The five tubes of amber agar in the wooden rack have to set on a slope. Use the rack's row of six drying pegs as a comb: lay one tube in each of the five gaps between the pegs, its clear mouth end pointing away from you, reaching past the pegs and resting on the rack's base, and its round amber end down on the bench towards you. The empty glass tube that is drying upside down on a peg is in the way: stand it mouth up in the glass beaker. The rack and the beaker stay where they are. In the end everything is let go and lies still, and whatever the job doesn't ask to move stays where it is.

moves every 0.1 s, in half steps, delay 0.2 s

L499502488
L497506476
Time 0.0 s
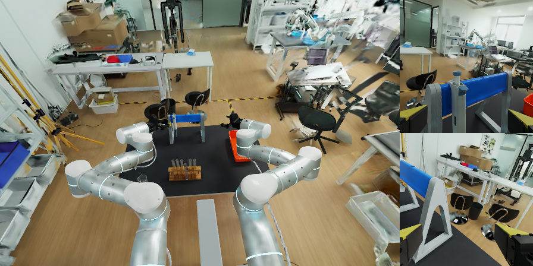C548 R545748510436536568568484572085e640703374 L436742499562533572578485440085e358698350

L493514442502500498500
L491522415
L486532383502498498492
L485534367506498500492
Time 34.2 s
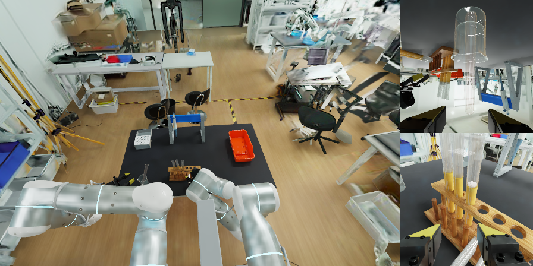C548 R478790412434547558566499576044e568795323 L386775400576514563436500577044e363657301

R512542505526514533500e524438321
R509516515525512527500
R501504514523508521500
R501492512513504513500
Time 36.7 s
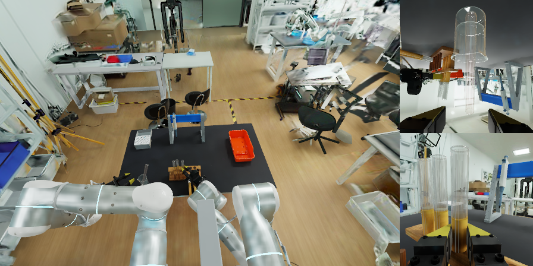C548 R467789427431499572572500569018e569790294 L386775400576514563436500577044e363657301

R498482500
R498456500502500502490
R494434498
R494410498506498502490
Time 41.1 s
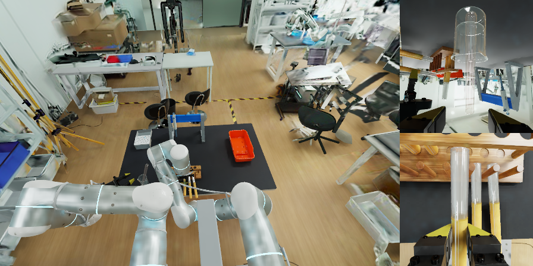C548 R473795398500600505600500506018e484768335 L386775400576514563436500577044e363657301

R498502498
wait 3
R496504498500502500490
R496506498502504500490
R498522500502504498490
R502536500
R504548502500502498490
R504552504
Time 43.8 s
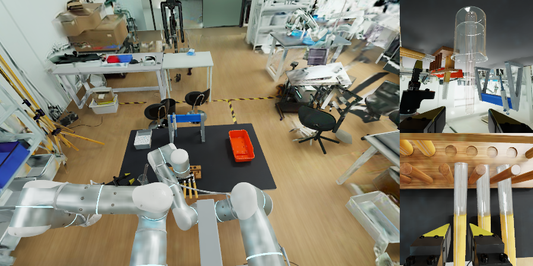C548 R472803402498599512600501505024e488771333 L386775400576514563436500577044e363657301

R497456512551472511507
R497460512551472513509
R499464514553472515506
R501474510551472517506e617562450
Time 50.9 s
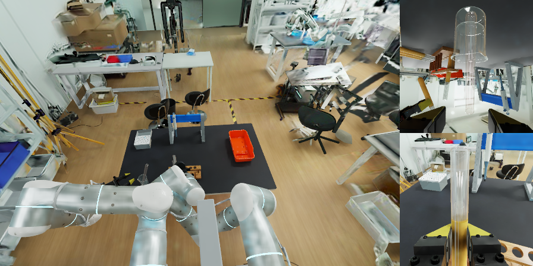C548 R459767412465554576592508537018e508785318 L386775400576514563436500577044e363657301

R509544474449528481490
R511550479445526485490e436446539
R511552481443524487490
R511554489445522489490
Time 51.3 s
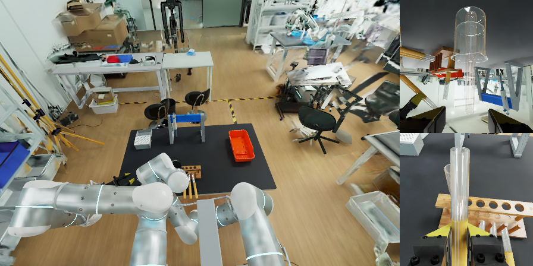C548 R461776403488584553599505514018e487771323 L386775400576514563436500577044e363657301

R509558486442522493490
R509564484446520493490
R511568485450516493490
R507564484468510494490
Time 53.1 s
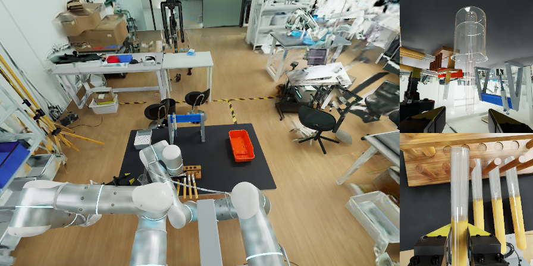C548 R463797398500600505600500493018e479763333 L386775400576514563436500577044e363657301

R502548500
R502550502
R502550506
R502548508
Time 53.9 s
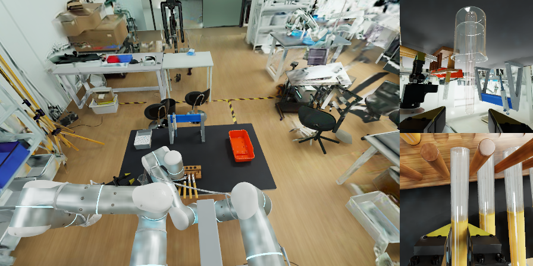C548 R463812400501600505600499493018e483767332 L386775400576514563436500577044e363657301

hold
hold
hold
hold
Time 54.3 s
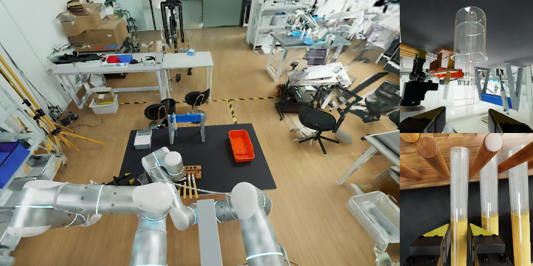C548 R463813400501600506600499493023e483767332 L386775400576514563436500577044e363657301

R498488502
R496476502
R498452504504498502500
R498434508508496502500
R501436512520486505505
R505448512532476508505
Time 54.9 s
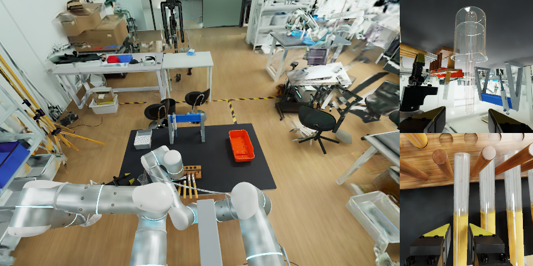C548 R463806400500600507600500495023e483767331 L386775400576514563436500577044e363657301

R507460512540470510509
R503462512543466510506
R501462512543464512508
R501464512545464512505
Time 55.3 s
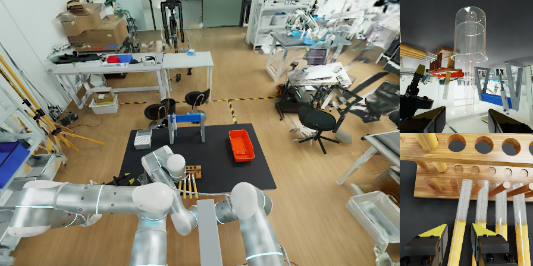C548 R464798404491595531599504516032e489772326 L386775400576514563436500577044e363657301

R503468514545466514507
R503472510545466516505
R507478510547470519506e620564465
R508486506545472520500e640562460
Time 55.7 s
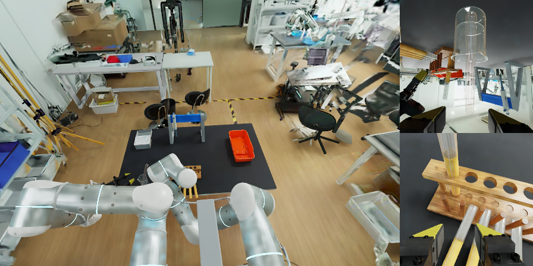C548 R464793408475582551592504539040e502782320 L386775400576514563436500577044e363657301

R508498502545474520500
R508504502543478522500
R508520496539482526500
R508530496537486528500
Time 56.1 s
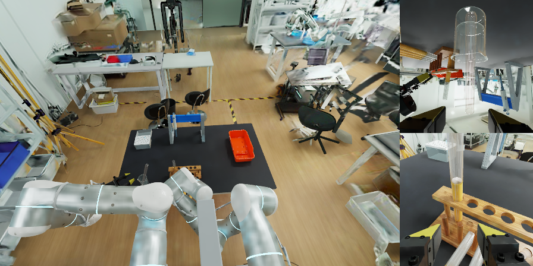C548 R464791412453556568582500557044e529792311 L386775400576514563436500577044e363657301

R510532499535490528500
R510532505533492528500
R505516510527494523500e541460412
R503500514523496517500
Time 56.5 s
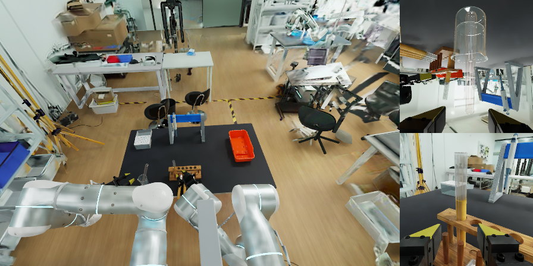C548 R462789415436518574576500565044e556791291 L386775400576514563436500577044e363657301

R501494512514498509500
R508510506
R506508502
R504504502
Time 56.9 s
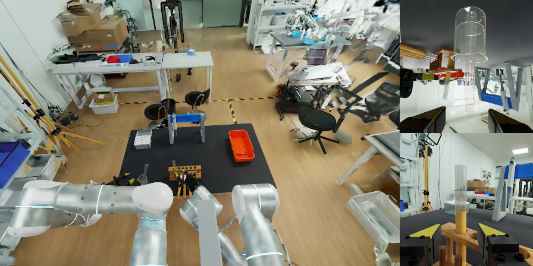C548 R461788417432501573573499568044e560786280 L386775400576514563436500577044e363657301

R502504502
hold
hold
hold
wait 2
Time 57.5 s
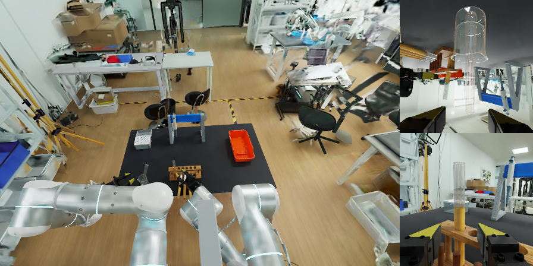C548 R462789417432501573573499568044e560786282 L386775400576514563436500577044e363657301

R493498510
R485496519502498500500
R468492538502498502494
R453492552502496500494
R458494542502498500495
R470498528
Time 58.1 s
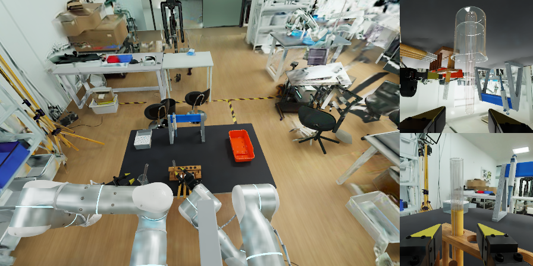C548 R458789422432501573573500568041e558789286 L386775400576514563436500577044e363657301

R483506511498500500486
R494508506498500500487
R498502504500500500469
R498500502500500500475
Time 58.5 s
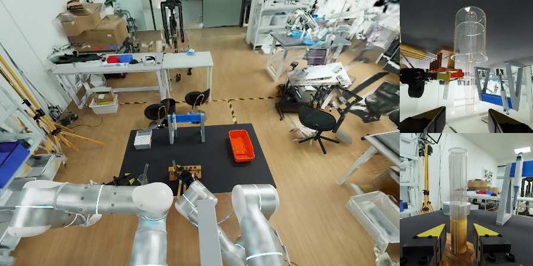C548 R453789427431501573573500569029e554791293 L386775400576514563436500577044e363657301

R498498502500500500484
R498500500500500500484
R498500500500500500484
hold
R500490500
R498482500
R496456498502498502490
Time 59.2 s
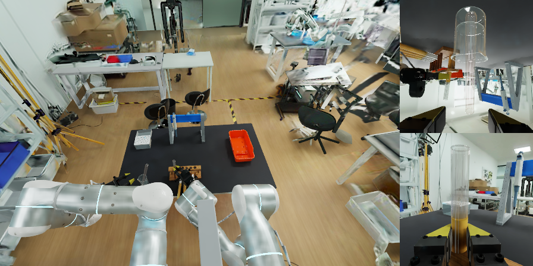C548 R453789428431501573573500569018e553792295 L386775400576514563436500577044e363657301

R496434498
R496410498506498502490
R492392498508498502490
R494400498506498502490
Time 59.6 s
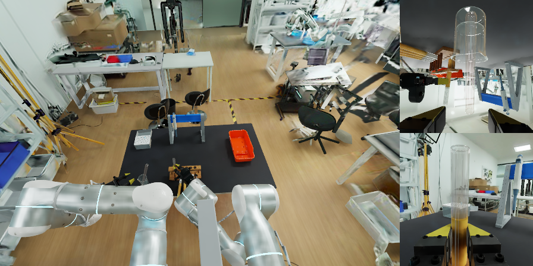C548 R453782428431502573573500569018e554793299 L386775400576514563436500577044e363657301

R496410496
R498442494502498500490
R498464492500498500490
R498482494
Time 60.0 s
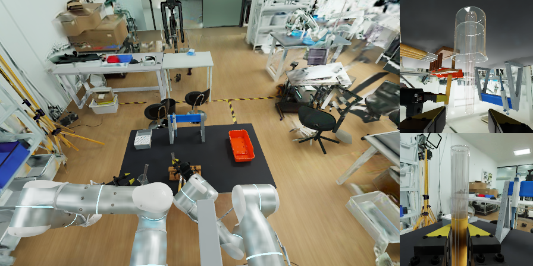C548 R453767428431501573573499569018e554795308 L386775400576514563436500577044e363657301

R496490496
R498498498
hold
hold
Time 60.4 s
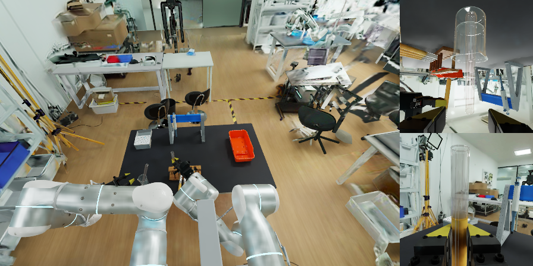C548 R453764427431501572572499569018e552796312 L386775400576514563436500577044e363657301

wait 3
R496494494496502500490
R493492490492506498490
R485486479484512495490
R480488471474516493490
R478492461469520488490
R484500459465526482490
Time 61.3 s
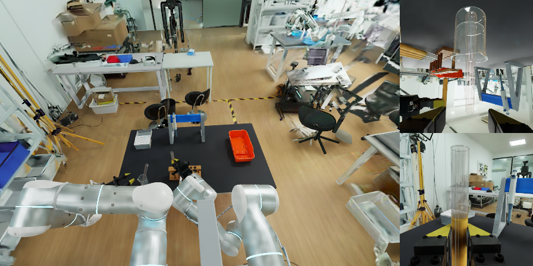C548 R452764424436511576577503564018e542795312 L386775400576514563436500577044e363657301

R486512457459526480490
R488522455457526478490
R500526464457526478490
R500530466455526478490e389434514
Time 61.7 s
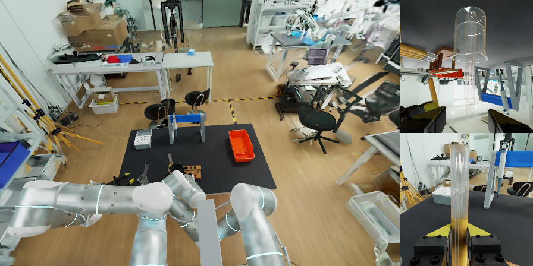C548 R451765415454539580588508547018e513787310 L386775400576514563436500577044e363657301

R504532470453526479490
R503536474453526481490
R507540478453526483490
R507546478451524485490
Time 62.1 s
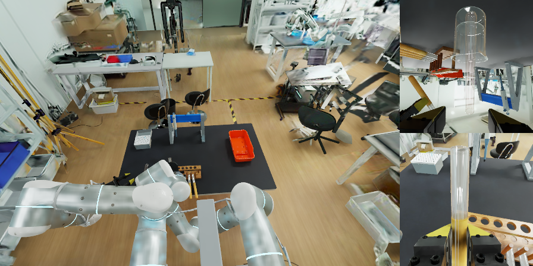C548 R453771406478571567597507525018e489772313 L386775400576514563436500577044e363657301

R507548482449524487490
R509550486449524489490
R509554488448524493490
R507556488446522495490
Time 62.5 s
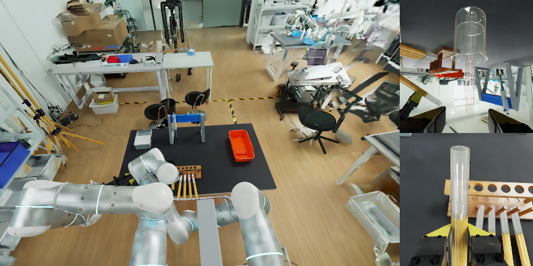C548 R454778402492589545600505508018e478762319 L386775400576514563436500577044e363657301

R507560486452520493490
R507564486458518494490
R503558484472508496490
R503548490486504499490
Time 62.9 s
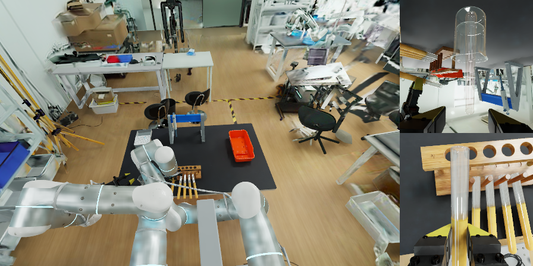C548 R455788399500599514600502492018e472754328 L386775400576514563436500577044e363657301

R500526494
R500512494
R498502494
R498502496
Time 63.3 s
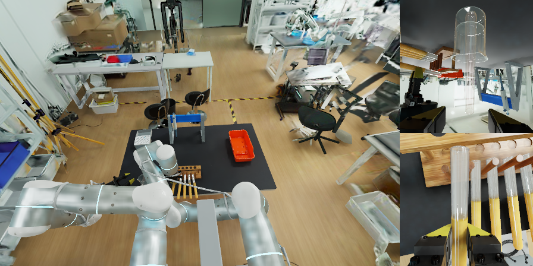C548 R455796398501600505599500488018e472754330 L386775400576514563436500577044e363657301

R498502496
R498502496
R498502496
hold
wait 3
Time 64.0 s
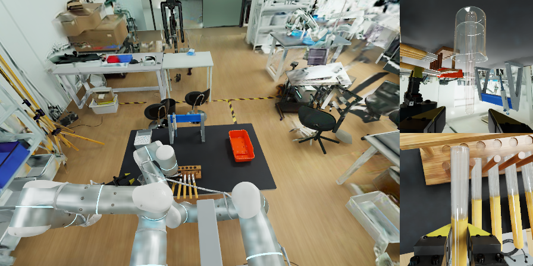C548 R455796397501600505599500489018e472754330 L386775400576514563436500577044e363657301

R498504500
R496506502502502498490
R498520502502504498490
R500534500
R504544502
R506548506498502498490
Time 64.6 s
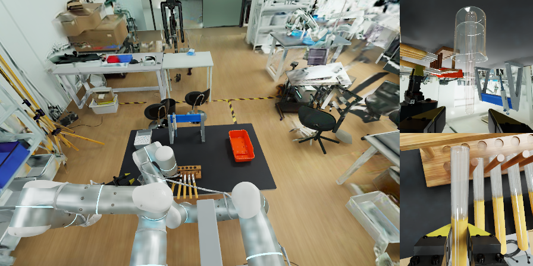C548 R454798398501600506599500486018e472754330 L386775400576514563436500577044e363657301

R507544520
R508540531
R510532539
R510528539
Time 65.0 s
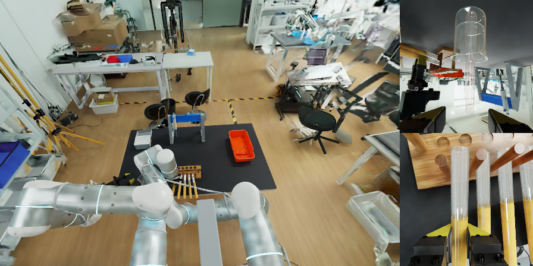C548 R454808401502600506599499486018e475757331 L386775400576514563436500577044e363657301

R506518530502500500490
R505512522
R501506512500500500514
R502504508500500500505
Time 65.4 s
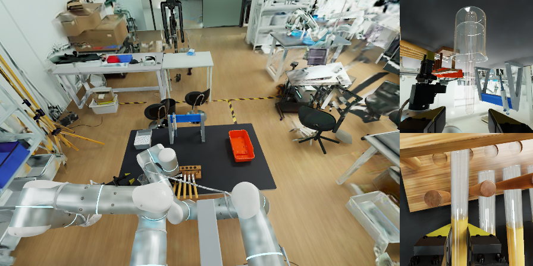C548 R455812406502600506599499486018e475758336 L386775400576514563436500577044e363657301

R502502504
R502500504
hold
hold
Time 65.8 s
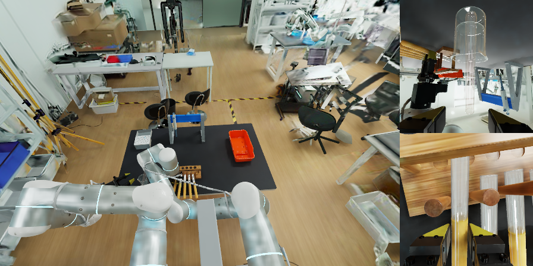C548 R455812407502600506599499486023e476758336 L386775400576514563436500577044e363657301

hold
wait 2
R500490500
R498478498
R496454494
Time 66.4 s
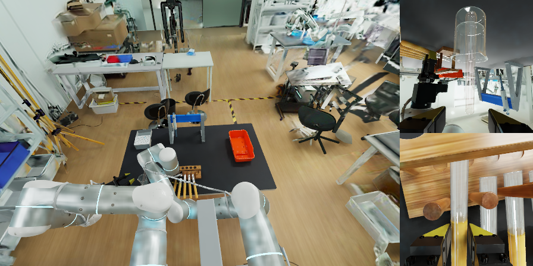C548 R455812408502600506599499486023e475757337 L386775400576514563436500577044e363657301

R496436492502500502500
R511456453504494502500
R525482411504490500500
R533504378502484498507
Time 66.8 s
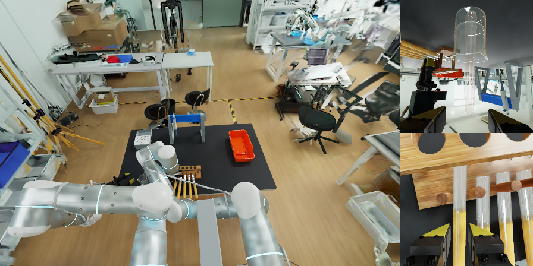C548 R456804405501600506599500487023e475757334 L386775400576514563436500577044e363657301

R533506370502482500507
R535510376502484500508
R535514380502484500505
R529530415502488500500e556538425
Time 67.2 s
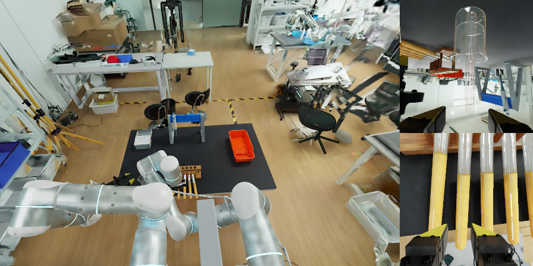C548 R462805385501600507600499497030e480764317 L386775400576514563436500577044e363657301

R521546449500492500500e551534453
R511544485
R498534500502498502500
R496518502
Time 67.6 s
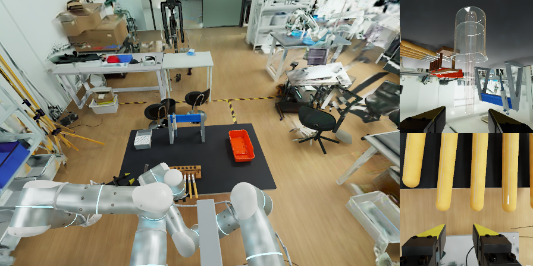C548 R467813371501600509600499505033e490770303 L386775400576514563436500577044e363657301

R500508496
hold
hold
hold
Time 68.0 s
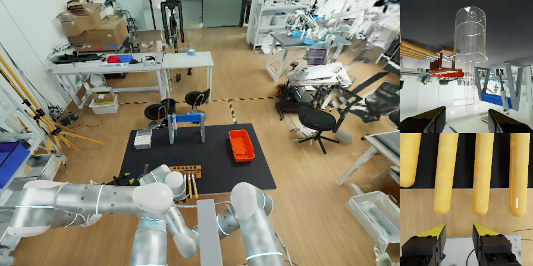C548 R467815371500600509600500505033e491771303 L386775400576514563436500577044e363657301

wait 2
R502502506
R503504514
R502502528500498500500
R504498536
R504496540
R504494538
R502494532
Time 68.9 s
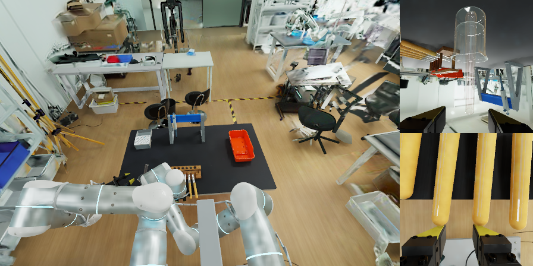C548 R467816376500600509600500507033e491772306 L386775400576514563436500577044e363657301

R503494526
R502498502500498500500
R501500482
R505502448
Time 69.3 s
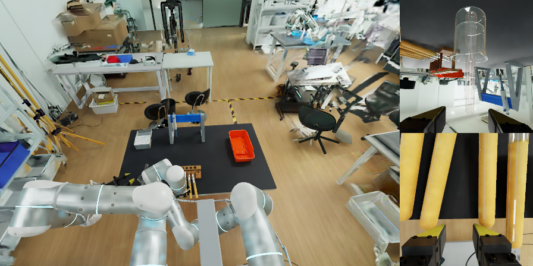C548 R467815381500600509600500506033e489772310 L386775400576514563436500577044e363657301

R508500426498498500500
R545502440500498500500
R584502469502502498500
R598500497
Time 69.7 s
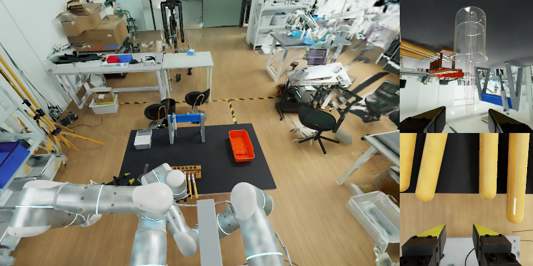C548 R469816372500600508600500508033e493773304 L386775400576514563436500577044e363657301

R592498507e554538507
R561498515e537530520
R533494524502500502500
R509492517
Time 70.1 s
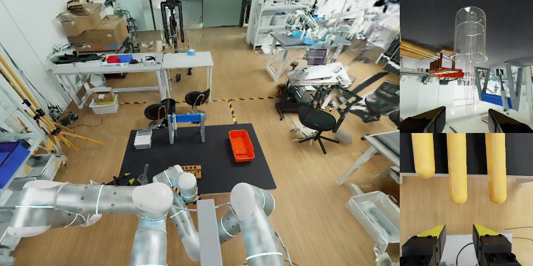C548 R488817370501600508600499506033e502779301 L386775400576514563436500577044e363657301

R505496510
R504498502
hold
hold
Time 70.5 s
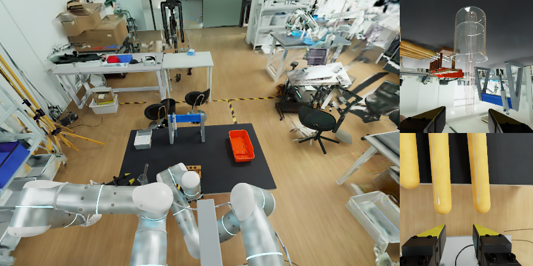C548 R488816372500600509600500507033e504780304 L386775400576514563436500577044e363657301

R504500506
R505502510
R505502520
R502502528
R498500534
R496498534
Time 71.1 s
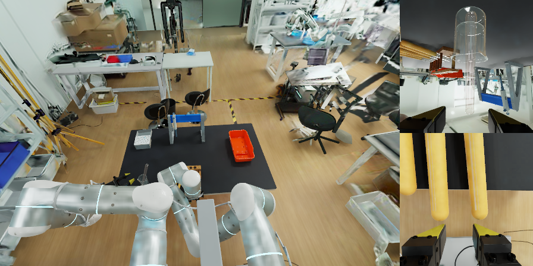C548 R489817374499600509600500507033e503781306 L386775400576514563436500577044e363657301

R494494532
R494494530
R495492524
R497494516
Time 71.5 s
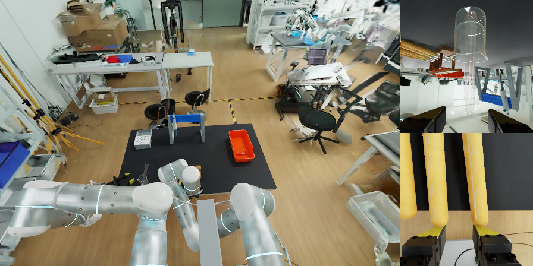C548 R488816380500600509600500507033e502781311 L386775400576514563436500577044e363657301

R498496508
R498498504
R499500488
R500504472
